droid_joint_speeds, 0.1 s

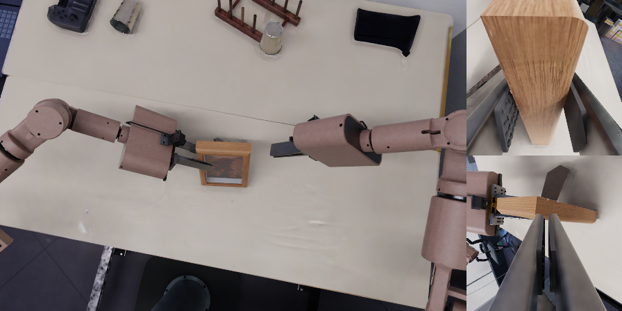R joints -24 70 62 -41 82 102 12, 556 -196 205, -10 71 -70, -4 -70 -71, 2. L joints -131 -94 133 -59 -82 59 44, 520 -45 115, -3 -90 -43, -92 -15 38, 28. Camera 410 -137 895, 17 4 -99, 20 -98 -1

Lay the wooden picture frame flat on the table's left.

[0.00, 0.00, 0.00, 0.00, 0.00, 0.00, 0.00, 0.98, 0.00, 0.00, 0.03, -0.03, -0.01, 0.03, 0.15, 1.00]
